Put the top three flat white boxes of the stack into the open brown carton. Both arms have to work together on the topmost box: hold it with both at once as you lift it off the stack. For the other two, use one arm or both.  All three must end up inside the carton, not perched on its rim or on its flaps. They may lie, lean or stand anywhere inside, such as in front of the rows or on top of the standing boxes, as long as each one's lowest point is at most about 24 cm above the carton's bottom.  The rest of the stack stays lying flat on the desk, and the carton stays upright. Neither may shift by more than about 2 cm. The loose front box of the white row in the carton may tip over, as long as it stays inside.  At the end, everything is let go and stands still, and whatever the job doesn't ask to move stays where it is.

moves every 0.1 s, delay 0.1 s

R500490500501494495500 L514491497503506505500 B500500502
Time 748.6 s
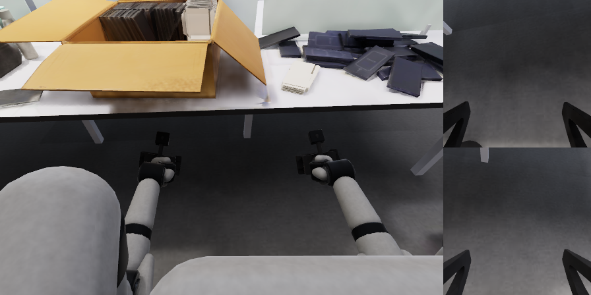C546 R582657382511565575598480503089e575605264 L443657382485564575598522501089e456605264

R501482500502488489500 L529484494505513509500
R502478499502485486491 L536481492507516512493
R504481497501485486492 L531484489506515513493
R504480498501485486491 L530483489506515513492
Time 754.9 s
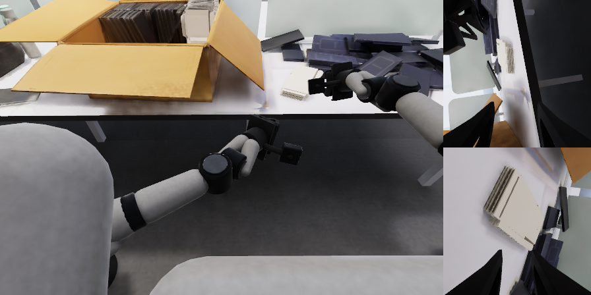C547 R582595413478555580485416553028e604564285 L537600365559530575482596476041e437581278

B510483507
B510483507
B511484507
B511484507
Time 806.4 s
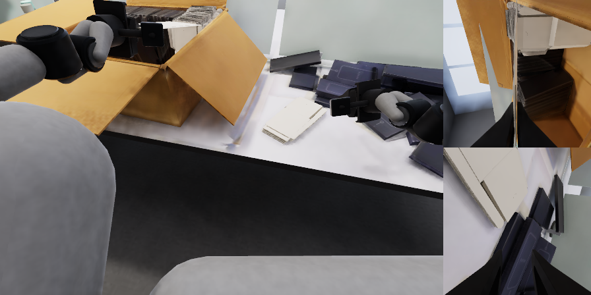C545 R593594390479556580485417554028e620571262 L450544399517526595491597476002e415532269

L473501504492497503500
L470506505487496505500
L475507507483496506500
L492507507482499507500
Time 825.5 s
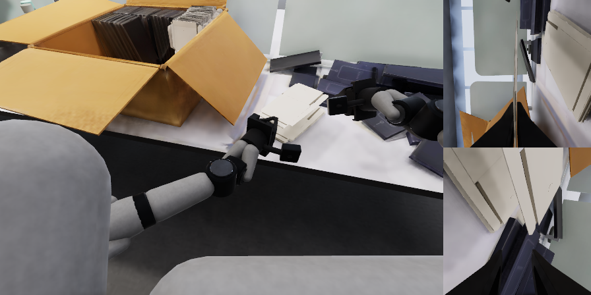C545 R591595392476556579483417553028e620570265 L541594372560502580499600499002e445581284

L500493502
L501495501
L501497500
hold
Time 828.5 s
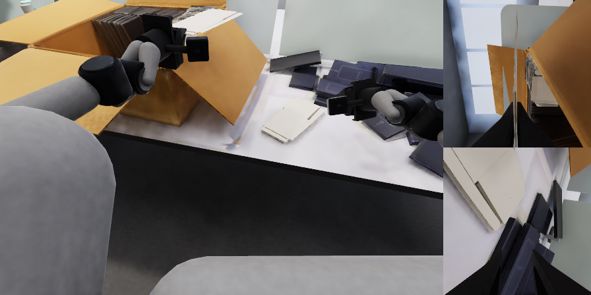C546 R588595389475556579483417553028e618570262 L478544390537504593499600496002e416545271

L469495506496496503500
L471498504495497503500
L466501505493496503500
L455499507492494504500
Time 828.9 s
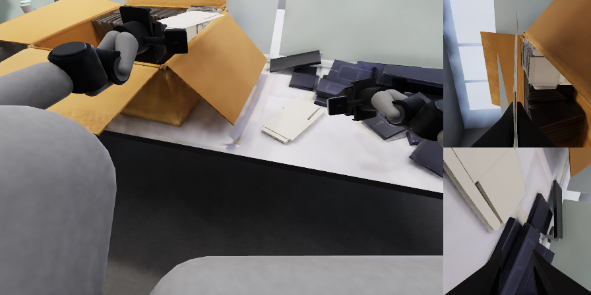C546 R588595389475556579483417553028e618570262 L464543393532513594496599488002e414538267

L468498505494496503500
L469498504494497503500
L465499504492496504500
L455498506492494505500
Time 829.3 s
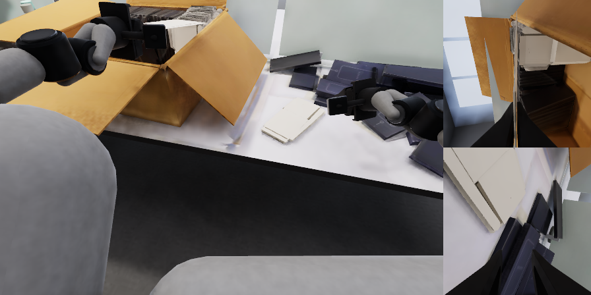C546 R588595389475556579483417553028e618570262 L452544394527524593492597478002e413533265

L470495504495496503500
L474499504492497503500
L472504506487497505500
L476504508484496506500
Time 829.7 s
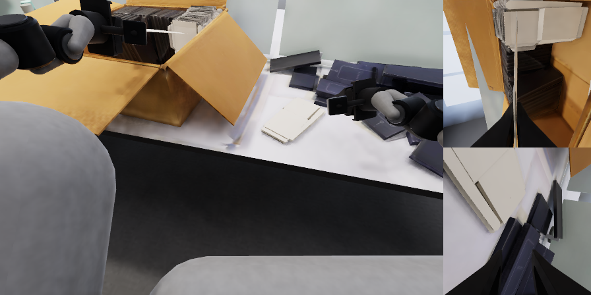C546 R588595389475556579483417553028e618570262 L442546396522535591488594467002e413530265

L493505507483499507500
L505508506482501506500
L504508506482500506500
L504512507481499506500
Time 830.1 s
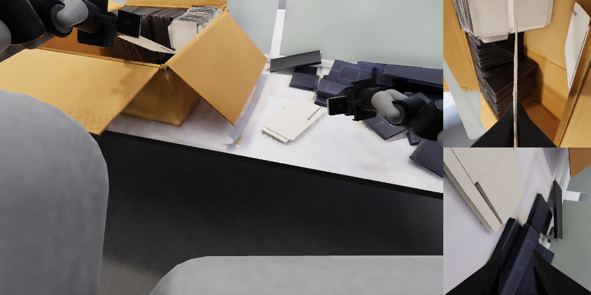C545 R591595392476556579483417553028e620570265 L441549402517558580480581445002e418532275

L507514508481500506500
L509515511482500506500
L511515512483501506500
L510509508489501504500
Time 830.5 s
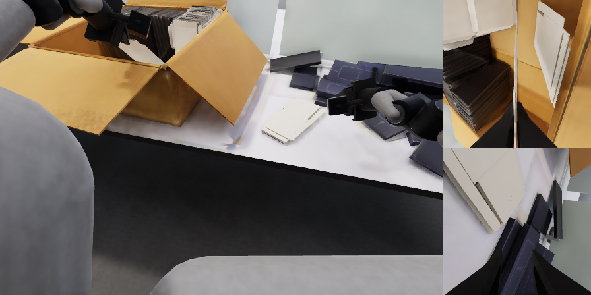C545 R591595392476556579483417553028e620570265 L443557406509580559473559424002e425534286

L509507507491500503500
L505508506490500504500
L505509506490500503500
L508507505492501503500
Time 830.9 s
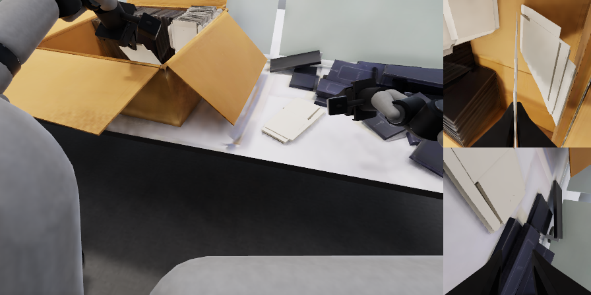C545 R591595392476556579483417553028e620570265 L445561408506587549471549418002e431534293

L504503503496500502500
L502502502
L499505500498499501500
L499508501
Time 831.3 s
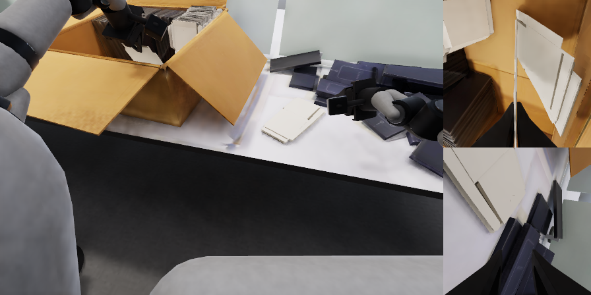C545 R591595392476556579483417553028e620570265 L447563410504589545469544416002e435534297

L500509501
L499509501498500500500
L498507500
L497504500
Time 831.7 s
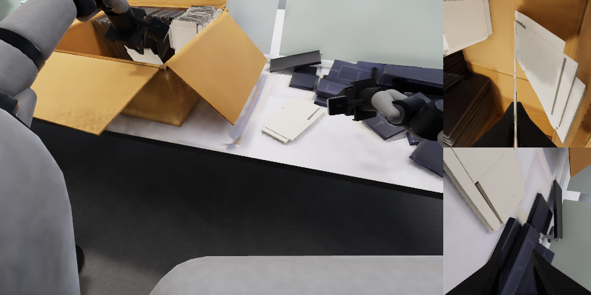C545 R591595392476556579483417553028e620570265 L448565410504590544469543415002e436534298

L497502499
L497502499
L497502499
L497502499
L498502499
L498502499
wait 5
L499500500499499500514
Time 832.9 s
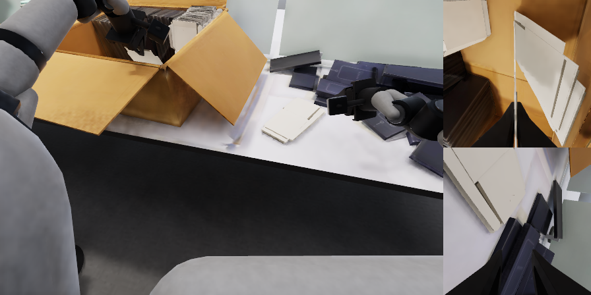C545 R591595392476556579483417553028e620570265 L448565410504590544469543415002e437534298

L499499500500499500514
L501495499500500500510
L502492499
L501478492
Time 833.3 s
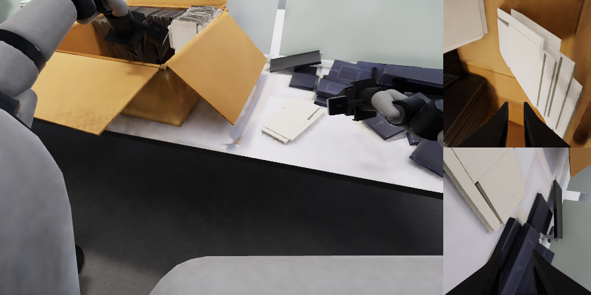C545 R591595392476556579483417553028e620570265 L447566410503590543469541414014e436533297

L500463485
L496452482502500500523
L493450482502499501523
L495470489501499501513e494480489
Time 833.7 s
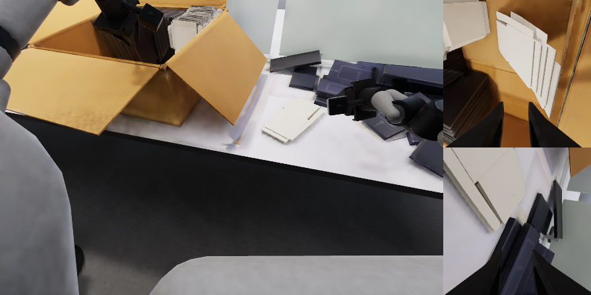C545 R591595392476556579483417553028e620570265 L446553403503591542469541414035e432529294

L499486496e499487495
L501495500
L501498502
L501498502
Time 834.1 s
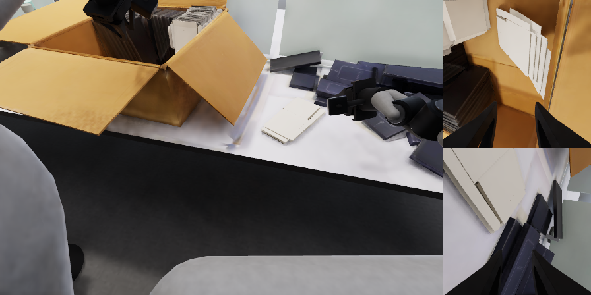C545 R591595392476556579483417553028e620570265 L445549401502591542468541414036e431525292

L501498502
L501498501
hold
hold
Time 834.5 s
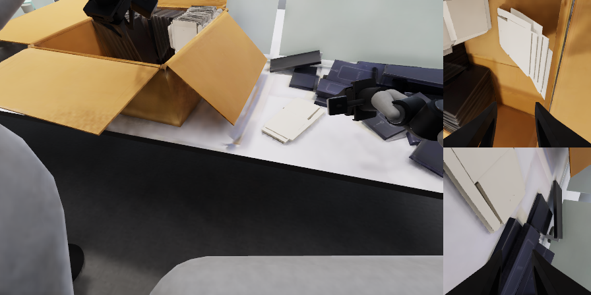C545 R591595392476556579483417553028e620570265 L445549401503590543469541414036e431525292

hold
hold
hold
hold
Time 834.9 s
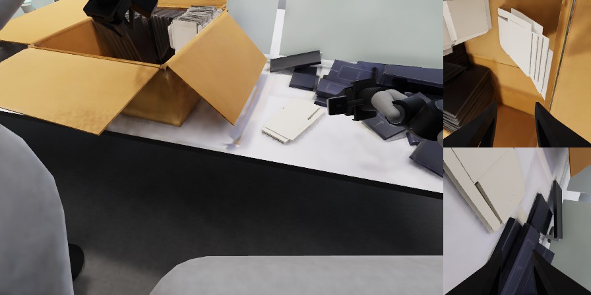C545 R591595392476556579483417553028e620570265 L445549401503590543469541414036e431525292

hold
hold
hold
hold
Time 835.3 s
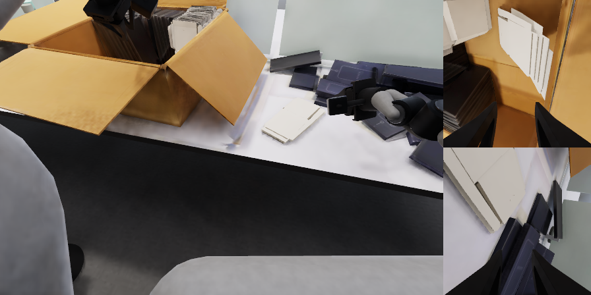C545 R591595392476556579483417553028e620570265 L445549401503590543469541414036e431525292

hold
hold
hold
hold
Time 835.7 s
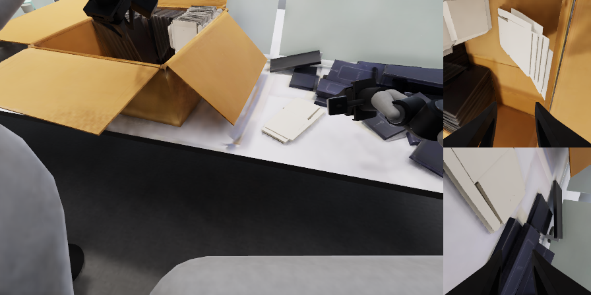C545 R591595392476556579483417553028e620570265 L445549401503590543469541414036e431525292

done
